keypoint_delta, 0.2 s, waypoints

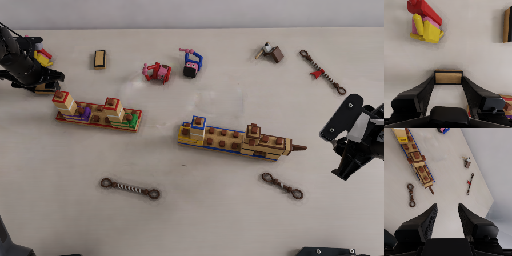R 296 501 261, -4 82 57, 55 -46 69, 47. L -415 676 490, 1 98 18, 100 0 -4, 63. Camera 698, 0 88 47, 100 0 0

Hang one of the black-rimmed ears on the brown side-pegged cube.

R500500500498502497502498503 L499469497464501494545502491
